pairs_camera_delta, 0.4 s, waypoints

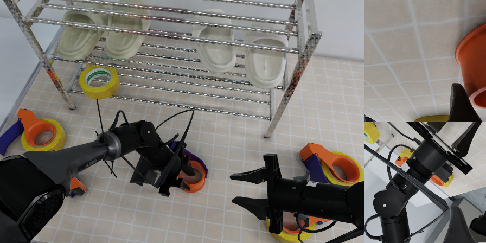R 114 134 563, -77 3 64, 10 99 7, 41. L 13 156 751, 52 57 63, 31 -82 49, 35. Camera 768, 0 -55 -84

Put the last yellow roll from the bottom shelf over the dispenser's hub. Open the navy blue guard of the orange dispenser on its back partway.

R: position x=-25 y=-21 z=+75 rotation rx=-15.9 ry=+11.2 rz=+12.3 grip=+6 | L: position x=-6 y=-95 z=-13 rotation rx=+17.0 ry=+4.3 rz=-10.9 grip=+34
